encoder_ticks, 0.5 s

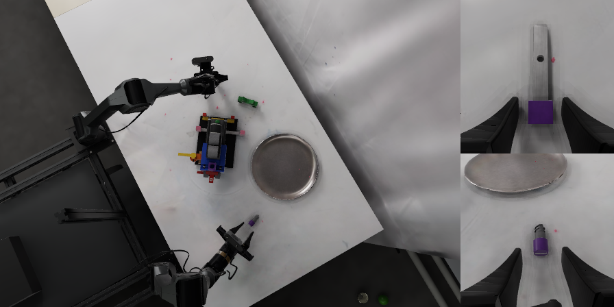R joints -25 112 -18 -45 -58 2, 334 -304 42, 82 28 -49, 32 -95 0, 42. L joints -10 138 -102 30 59 -94, 491 301 15, 17 43 -89, 92 -38 -1, 46. Camera 310 -223 1442, 8 14 -99, 88 -48 0
1769,3317,1846,1538,1392,2070,42,1930,3615,884,2386,2715,981,46

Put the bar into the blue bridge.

1769,3317,1846,1538,1392,2070,42,1930,3615,884,2386,2713,981,9
